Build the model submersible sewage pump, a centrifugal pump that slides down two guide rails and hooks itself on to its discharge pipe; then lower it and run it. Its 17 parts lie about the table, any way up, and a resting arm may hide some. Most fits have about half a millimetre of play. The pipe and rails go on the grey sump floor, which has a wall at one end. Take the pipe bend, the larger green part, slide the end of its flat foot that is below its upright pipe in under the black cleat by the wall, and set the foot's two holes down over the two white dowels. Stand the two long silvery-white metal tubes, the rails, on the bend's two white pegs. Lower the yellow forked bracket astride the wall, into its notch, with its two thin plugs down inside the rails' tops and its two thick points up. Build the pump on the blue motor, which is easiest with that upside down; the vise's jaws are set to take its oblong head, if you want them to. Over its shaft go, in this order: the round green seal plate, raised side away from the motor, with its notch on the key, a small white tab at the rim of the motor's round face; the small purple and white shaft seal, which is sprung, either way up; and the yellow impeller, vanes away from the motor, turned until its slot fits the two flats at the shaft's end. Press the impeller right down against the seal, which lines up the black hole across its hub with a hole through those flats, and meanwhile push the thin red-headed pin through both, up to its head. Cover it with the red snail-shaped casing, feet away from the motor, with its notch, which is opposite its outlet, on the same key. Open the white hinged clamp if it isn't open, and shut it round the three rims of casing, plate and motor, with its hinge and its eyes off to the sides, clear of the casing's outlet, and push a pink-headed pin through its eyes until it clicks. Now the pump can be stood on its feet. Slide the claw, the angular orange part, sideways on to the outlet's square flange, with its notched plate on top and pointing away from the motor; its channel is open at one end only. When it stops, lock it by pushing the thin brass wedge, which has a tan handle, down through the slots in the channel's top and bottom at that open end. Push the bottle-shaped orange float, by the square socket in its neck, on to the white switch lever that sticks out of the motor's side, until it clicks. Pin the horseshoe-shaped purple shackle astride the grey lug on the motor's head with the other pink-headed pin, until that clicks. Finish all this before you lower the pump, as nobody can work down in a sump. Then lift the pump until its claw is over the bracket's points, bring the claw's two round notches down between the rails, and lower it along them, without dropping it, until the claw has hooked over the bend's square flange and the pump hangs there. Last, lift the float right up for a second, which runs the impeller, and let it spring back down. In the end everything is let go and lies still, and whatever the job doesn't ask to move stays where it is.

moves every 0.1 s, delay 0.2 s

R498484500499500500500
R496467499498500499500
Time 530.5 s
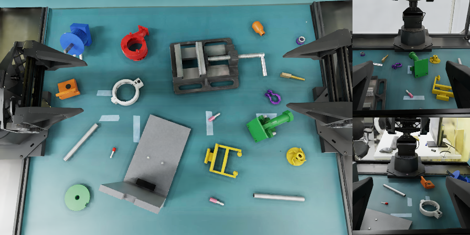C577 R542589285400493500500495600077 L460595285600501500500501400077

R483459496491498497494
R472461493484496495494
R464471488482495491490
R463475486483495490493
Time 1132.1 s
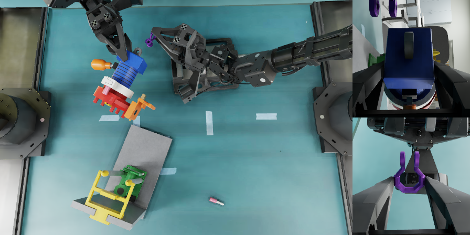C577 R484630332413504549488402487032 L470629311551506414493401489046

R491485493500500504490
R492485494500500504490
R494486496500500504490
R495486497500500504490
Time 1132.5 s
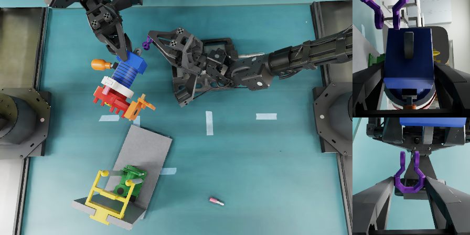C577 R482630330413504549488402486032 L470629311551506414493401489046

R495486498500500504490
R495485498500500504490
R495485498500500504490
R495485498500499504490
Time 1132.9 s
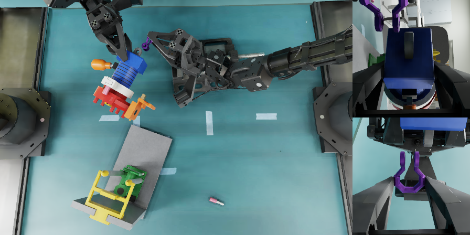C577 R482631330413504549488402486032 L470629311551506414493401489046

R497487498500499504490
R498490499500500503490
R499491499
R500492500
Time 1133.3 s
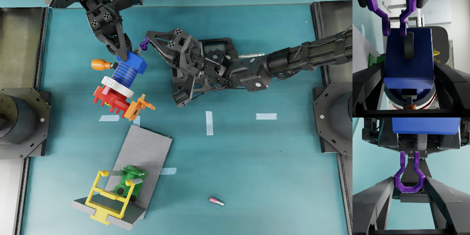C577 R481629329413503549489402486032 L470629311551506414493401489046

R500494500
R500497501
hold
hold
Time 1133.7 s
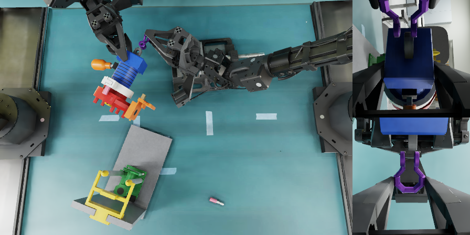C577 R480627329413501549491401486032 L470629311551506414493401489046

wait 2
R501499499499501498490
R501498498498502495490
R500500497498501495490
R499501497
R499501498
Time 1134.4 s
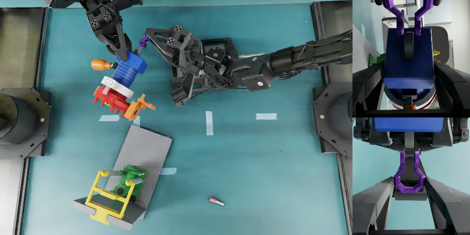C577 R481626329414504551489401488032 L470629311551506414493401489046

R500502499
hold
R499501498
R498501497501500498490
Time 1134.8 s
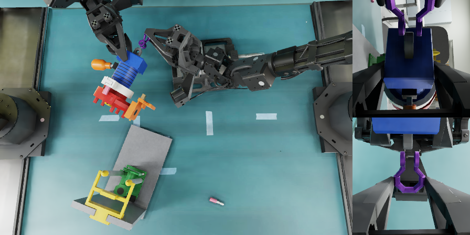C577 R481626329414505551487401489032 L470629311551506414493401489046

R499501498
hold
hold
hold
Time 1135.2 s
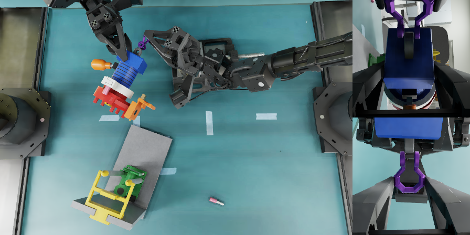C577 R480627328414506551486402488032 L470629311551506414493401489046

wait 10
R499500499500501501490
R499500498
R498500496
R497502495
R497502496
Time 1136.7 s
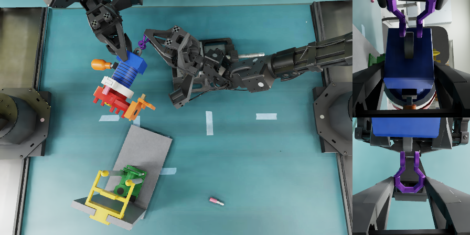C577 R480626328415506552486402488032 L470629311551506414493401489046

R498503497
R498503497
R498503497
R498504497
